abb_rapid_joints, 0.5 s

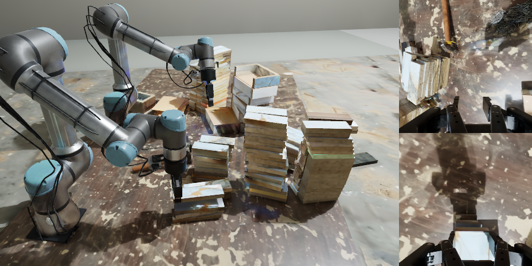R joints 84 -91 125 -124 -90 -24, 428 -218 105, 0 0 -100, -31 95 0, 56. L joints 91 -91 115 -124 -118 -13, 494 315 219, 16 -47 -87, -15 86 -49, 44. Camera 613 -978 819, -12 85 -51, 99 14 0
T_ROB_R: MoveAbsJ [84.3,-90.8,125.1,-124.3,-90.1,-24.2], vmax, fine, tool0;
T_ROB_R: g_MoveTo 56.3;
T_ROB_L: MoveAbsJ [90.5,-90.7,114.7,-124.3,-118.2,-13.2], vmax, fine, tool0;
T_ROB_L: g_MoveTo 43.8;

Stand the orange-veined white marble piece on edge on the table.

T_ROB_R: g_MoveTo 15.6;
T_ROB_L: MoveAbsJ [92.5,-93.3,125.6,-126.5,-130.0,-6.9], vmax, fine, tool0;
T_ROB_L: g_MoveTo 44.4;
